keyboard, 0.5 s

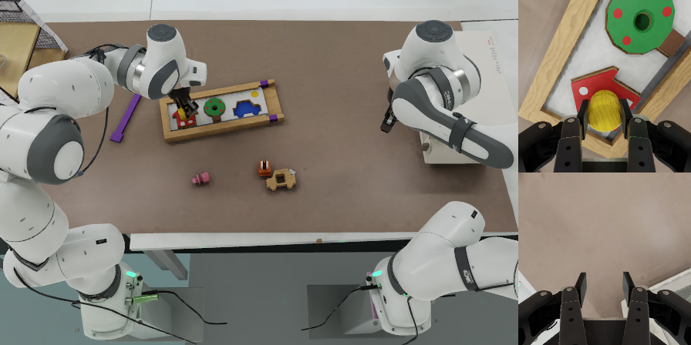R 344 995 602, 0 100 -1, 50 1 87, 45. L -236 1142 735, 0 100 0, 70 0 -72, 36. Camera 1200, 0 91 42, 100 0 0

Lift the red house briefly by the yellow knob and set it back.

L> x36
